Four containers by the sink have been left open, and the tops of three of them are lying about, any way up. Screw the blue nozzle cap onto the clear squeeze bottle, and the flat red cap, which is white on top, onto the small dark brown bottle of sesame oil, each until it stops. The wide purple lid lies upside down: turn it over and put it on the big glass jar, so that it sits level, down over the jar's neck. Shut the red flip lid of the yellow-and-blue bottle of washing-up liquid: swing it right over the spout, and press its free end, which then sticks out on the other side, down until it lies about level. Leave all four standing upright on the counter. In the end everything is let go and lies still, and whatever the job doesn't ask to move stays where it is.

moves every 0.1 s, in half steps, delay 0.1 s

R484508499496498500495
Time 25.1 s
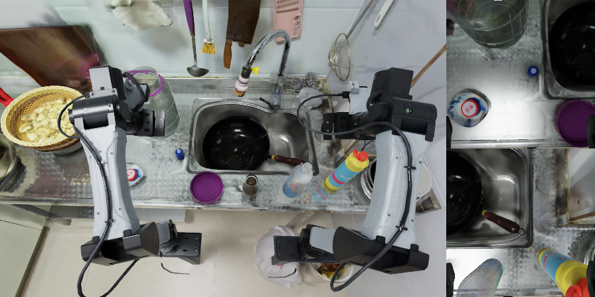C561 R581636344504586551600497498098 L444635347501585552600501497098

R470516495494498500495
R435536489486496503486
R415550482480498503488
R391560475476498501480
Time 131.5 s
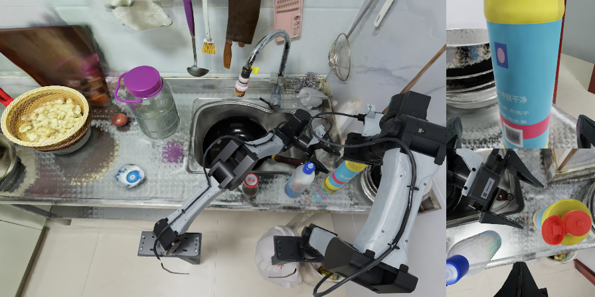C561 R587642328507592539598502478000 L596685340577506436436500423083

L498496498
L498492498
L498494498
L500494498
L500494498
L498494500
L500494498
L500494498
L500494498
L500494498
L500494498
L500494498
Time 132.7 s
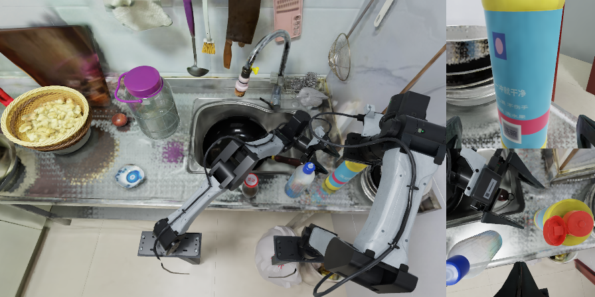C561 R587642328506592539598502478000 L595685339577506436436500423083

L500496500
L498498500
hold
hold
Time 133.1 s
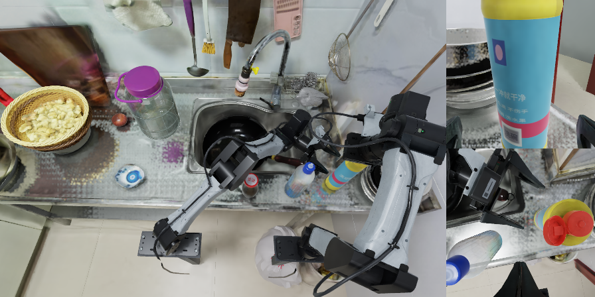C561 R587642328506592539598502478000 L595684339576505435435501424084

hold
L504504496
L508506492
L515508481
L525510475
L533514469
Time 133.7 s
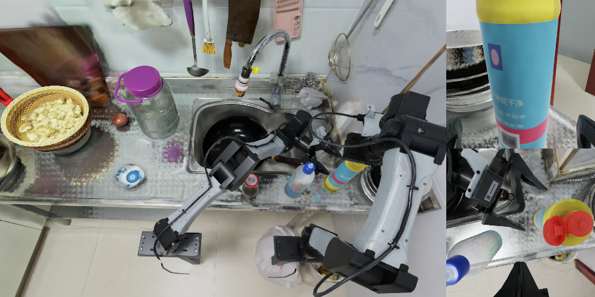C561 R587642328506592539598502478000 L597683337575505434434502425084

L539520468
L539516476498494504500
L535508482500494502500
L528502493500492500500
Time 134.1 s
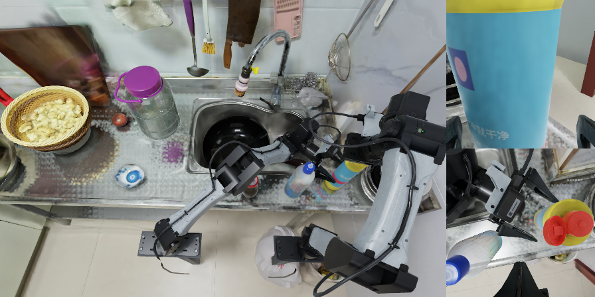C561 R587642328506592539598502478000 L602686330574505432432500426084

L522500501502492500500
L514502505500492502500
L510504508500492502500
L508504508500494500461
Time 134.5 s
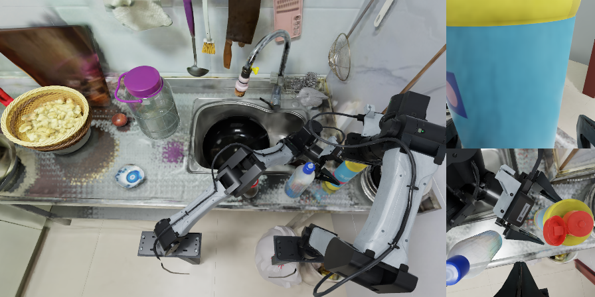C561 R587642328506592539598502478000 L604686329574505433433500426084

L508504508500494500461
L508506506500494500482
L506504506500496500489
L504506504502496500489
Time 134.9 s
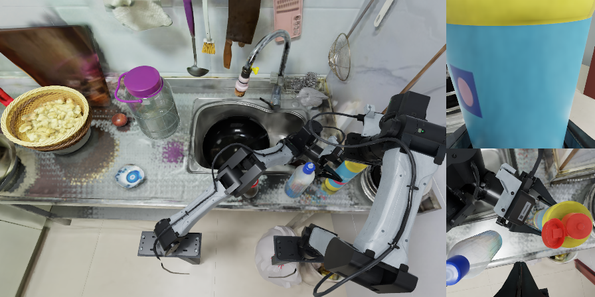C561 R587642328506592539598502478000 L604686330575505434434500425056

L504504504502496500489
L504504504
L504504504
L504504504
L504504504
L504504504
L504504504
L504504504
L504504504
L504504504
L504504504
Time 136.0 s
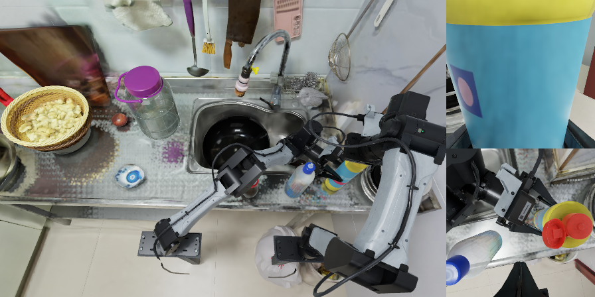C561 R587642328506592539598502478000 L604686330575505434434500425056

L504504504
L504504504
L504504504
L502504504
L502504502
L502504502
L502504502
L502504502
L502504502
L502504504
L502504502
L502504502
L500504502
L500504502
L500504502
L500504502
L500504502
L500504502
L500504502
R502516504 L500504502
R504532510 L500504502
R505550512 L500504502
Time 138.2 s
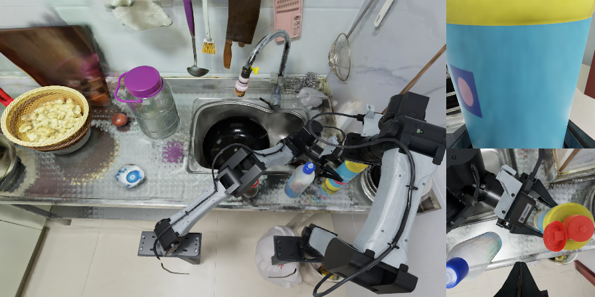C561 R587645329507592539598502478000 L605686330575505434434500425056

R505560514 L500504502
R505550512
R506536508498502502500
R512508503
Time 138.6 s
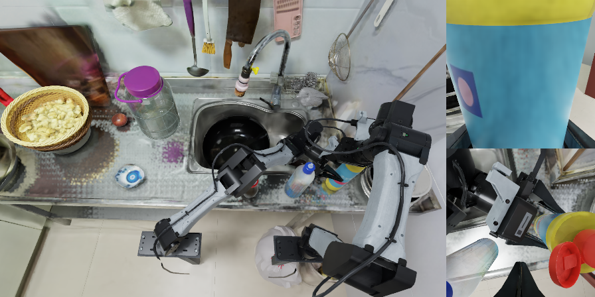C561 R588654332506592539598502478000 L605686330575505434434500425056

R520490499
R526476499
R526466501
R530464503
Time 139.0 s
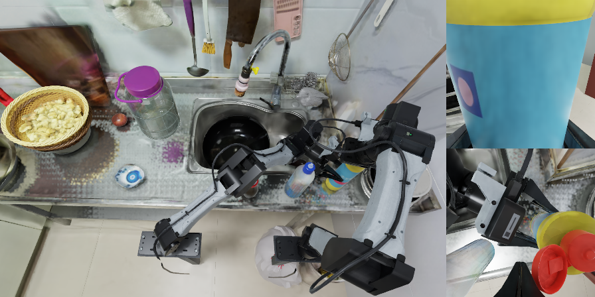C561 R592652331506592538597503476000 L605686330575505434434500425056

R534468500
R538476500
R538482500
R540488500502494498500
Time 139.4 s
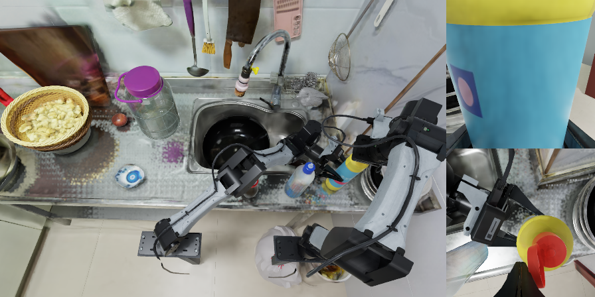C561 R598649330507592538597503475000 L605686330575505434434500425056

R540492500502494498500
R538498498502494498500
R538500500502494498500
R534504502502494498500
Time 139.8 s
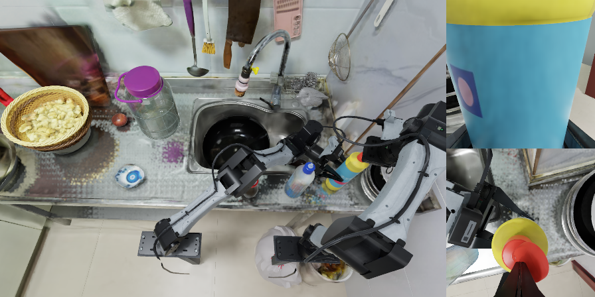C561 R604650329506592538597504475000 L605686330575505434434500425056

R530508505502494498500
R520512505
R514518503
R506524502
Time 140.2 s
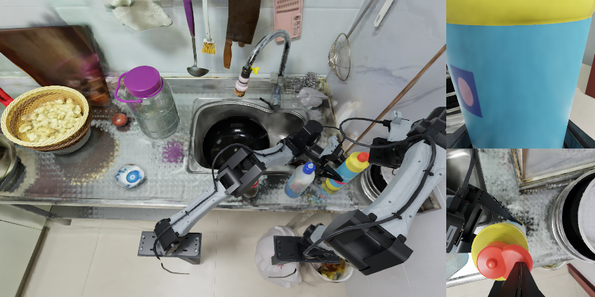C561 R608651330508591540597502476000 L605686330575505434434500425056

R504522502
R502514502
R500508500
R500508500
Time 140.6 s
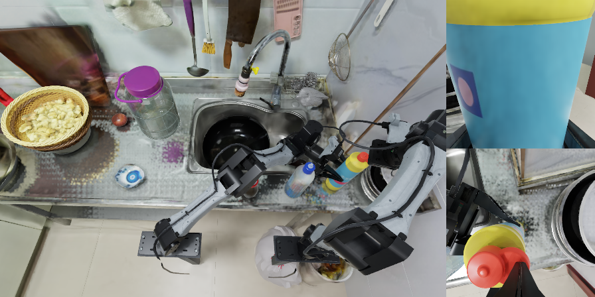C561 R608653330507592540597502477000 L605686330575505434434500425056

R500508500
R500496494
R498486490
R497466484
R499448480
R503442486
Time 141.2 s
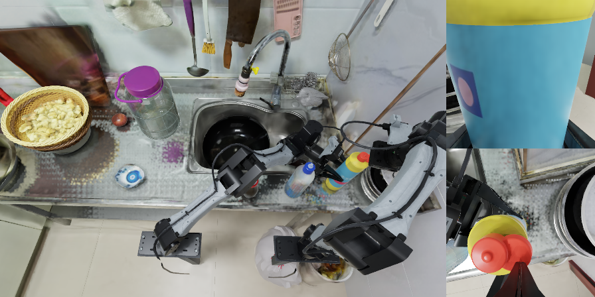C561 R607650327506592538597503476000 L605686330575505434434500425056

R504452490
R502470498
R502484504
R502492504
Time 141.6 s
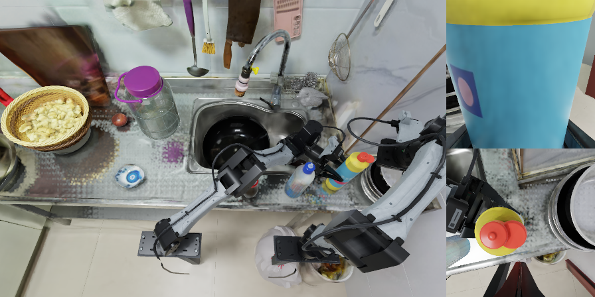C561 R608645325507592539597502477000 L605686330575505434434500425056

R502492504
R502492504
R502492504
R500492502
R500492502
R500494502
R502494502
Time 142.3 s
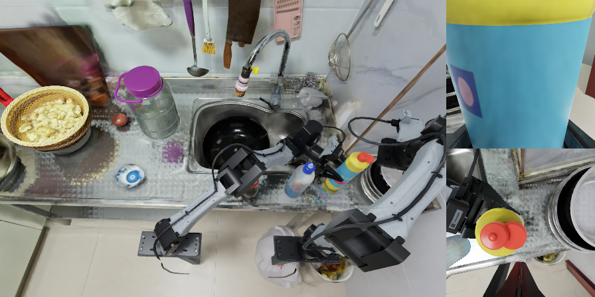C561 R608645325507592539597502477000 L605686330575505434434500425056

R502494502
R500496502
hold
hold
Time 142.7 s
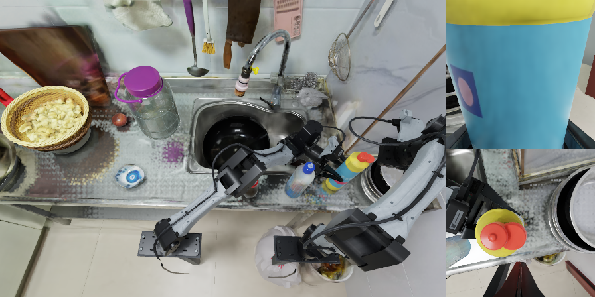C561 R608644325507592539597503477000 L605686330575505434434500425056

hold
hold
hold
hold
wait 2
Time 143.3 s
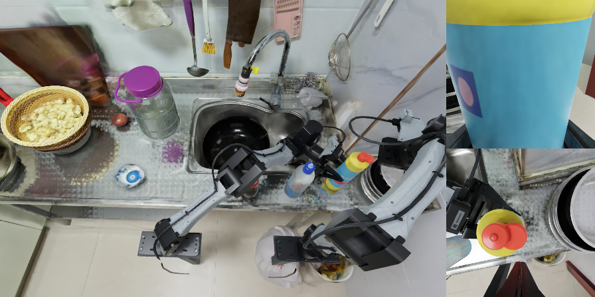C561 R608644325506592539597503477000 L605686330575505434434500425056

L500502500500500500537
L500502500500500500537
L496500496498502502520
L492486492496506500500
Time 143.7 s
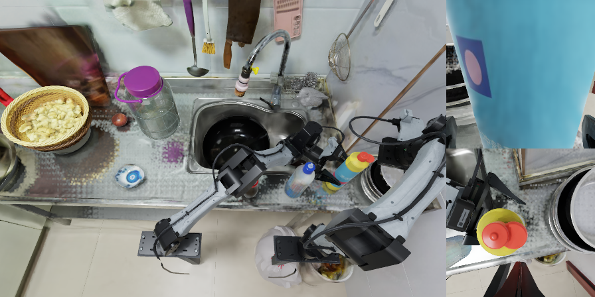C561 R608644325506592539597503477000 L606689331578507438438501422091

L492476490496510500500
L491474488496510498500
L491472488496510498500
L491468488496510498500
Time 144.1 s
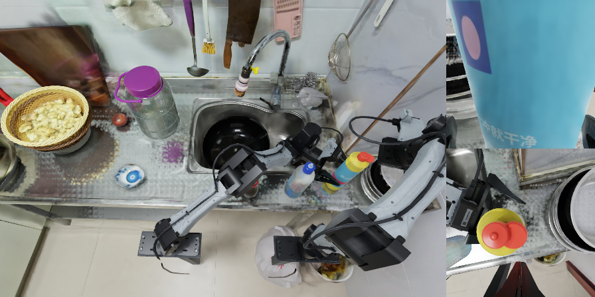C561 R608644325506592539597503477000 L606690332579507439439502421091

L489470488494512500500
L489470486494512500500
L489470486494512498500
L489470486494512498500
L489472486494512500500
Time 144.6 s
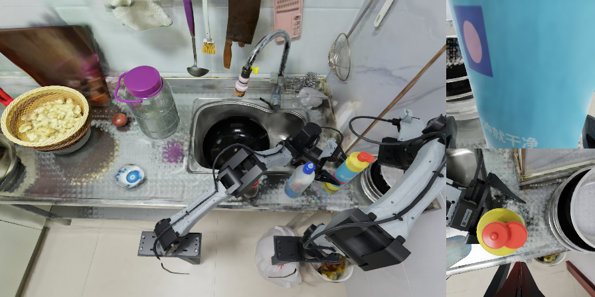C561 R608644325506592539597503477000 L606689332579507439439503421091

L489474486492512502500
L489474486492512502500
L489472486494512500500
L489472486494512500500
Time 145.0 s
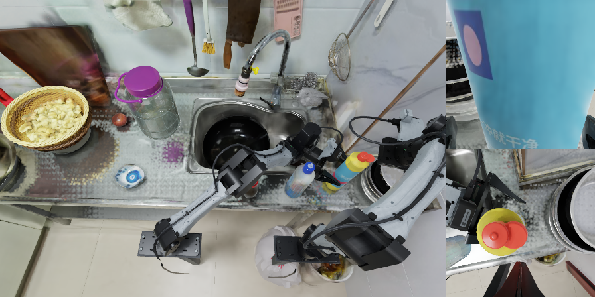C561 R608644325506592539597503478000 L606690332579507439439503421091

L489472486494512500500
L489472486494512500500
L489472486494512500500
L489472486494512500500
L491472488494510500500
L494474492496506498500
L498476496
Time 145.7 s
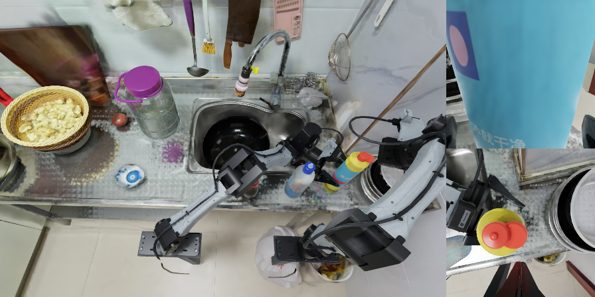C561 R608644325506592539597503478000 L605689330577506436436499423091

L498476498
L498480500
L500480500
L500480500
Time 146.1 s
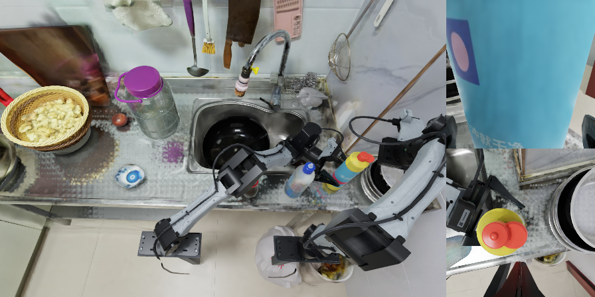C561 R608644325506592539597503478000 L605689330576505436436498424091

L500480500
L500480500
L500480500
R487496513500496498522 L492476508
R473492525502492496522 L485472519
R452486544504488494540 L471464529
R438480557506488492531 L458456538
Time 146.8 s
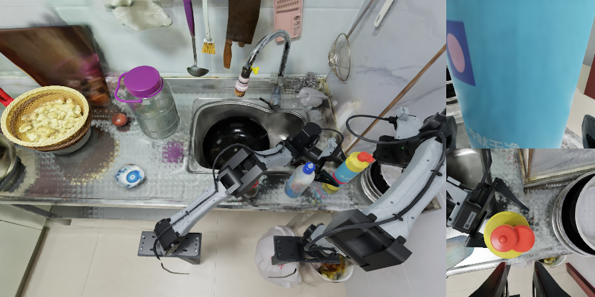C561 R603643329504592540599503483035 L604689330575505434434497425091

R448478550508492490524 L443438561504494498500
R466482536506498492510 L433420575506488496500
R487488515504504492500 L430400593510478498500
R498490506504506494500 L426394603508468502500
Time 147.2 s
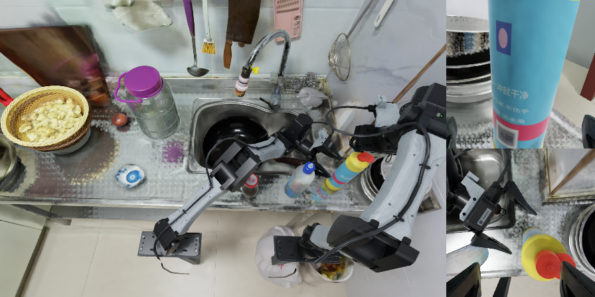C561 R595641336502590543600502491059 L595684341579508439440489421091

R502492502502506494500 L425392617510458504500
R502492502502504494500 L424396627508448510500
R502492502504504494500 L433410619507448512500
R502494502502504494500 L441420605509452512500
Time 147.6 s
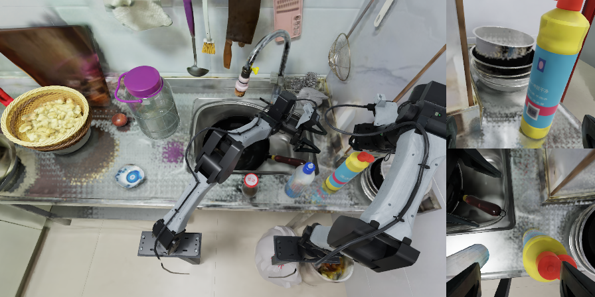C561 R596641336503590543599501489059 L582670360590513458460486410091

R500494502502502494500 L459444574506464510500
R500494502502502494500 L474456549506474506500
R500494502502502496500 L487462529508484502500
R502494502504502496500 L491462518508490498500
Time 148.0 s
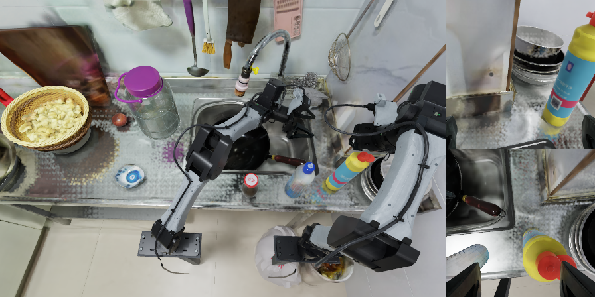C561 R596641336504590543599501489059 L578667368594518470473484405091

R502494502504502494500 L493458514508492496500
R502494500502502494500 L493458512508494496500
R502494500502502494500 L493458512508494496500
R502494500 L490458510510494496500
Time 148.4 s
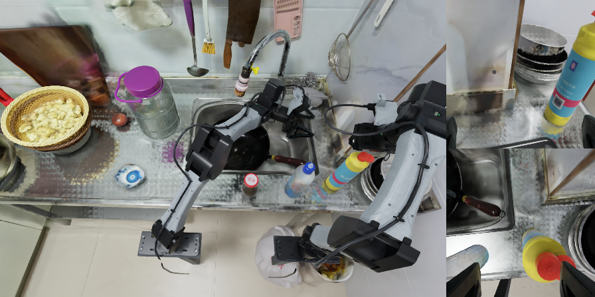C561 R596641336504590543599501489059 L578667369594519471474483405091

R500494500 L490458510510494496500
R500494500 L492458510510494496500
R500494500 L490458510508494496500
R500494500 L490458510508494496500
R500494500 L490458510510494496500
R502494500 L490458510510494496500
R502496498 L490458510510494496500
L490458510508494496500
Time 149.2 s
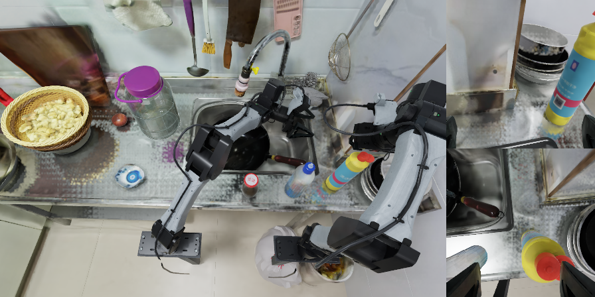C561 R596640336505590543599499489059 L578667369594519471474483405091

L490458510508494496500
L492464508508496496500
L494474508506496498500
L494480508506496498500
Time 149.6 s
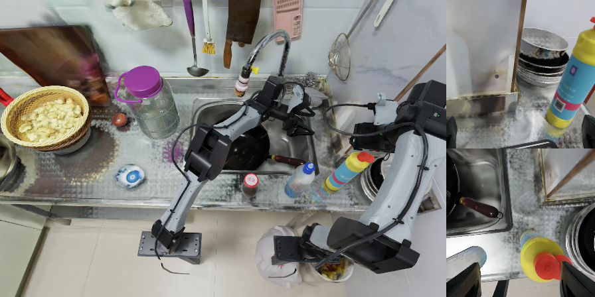C561 R596640336506590544599499488059 L577665369594518472475485404091

L494478508504496498500
L494478506
L494478506504498498500
L494478506506498498500
L494478506506498498500
L494478506506498498500
L494476508506496496500
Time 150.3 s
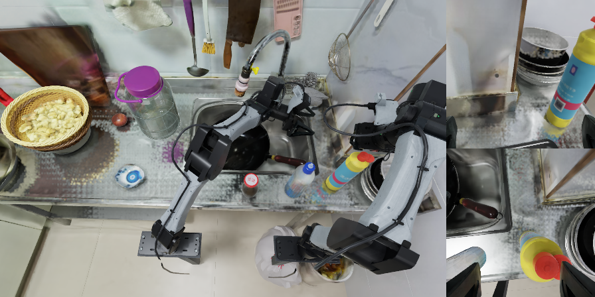C561 R596640336506590544599499488059 L577665369594519472475484404091

L494476508506496496500
L494478506506498498500
L494480506
L494480506
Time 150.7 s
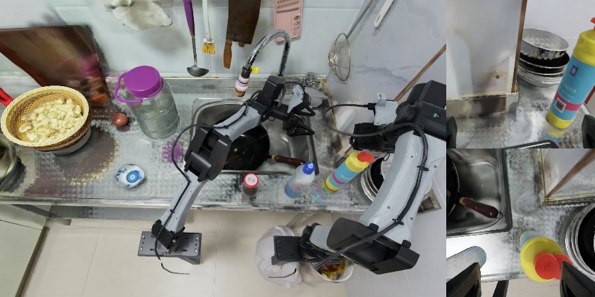C561 R596640336506590544599499488059 L577665369594519472475484405091

L494476508506498496500
L496476508508498496500
L496476508506498496500
L496476508506498496500
L496476508506498496500
L494476508508496496500
L496476508508498496500
L494480506506498498500
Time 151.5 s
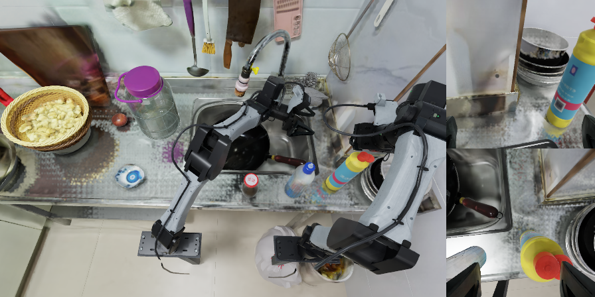C561 R596640336506590544599499488059 L577664369594518473475485404091

L496480506
L496480504
L496480504504498498500
L496480504506498498500
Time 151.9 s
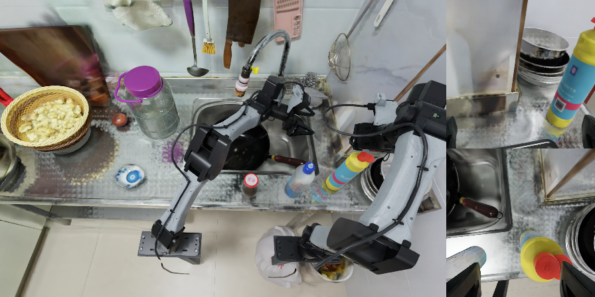C561 R596640336506590544599499488059 L577665369594519473475485404091

done
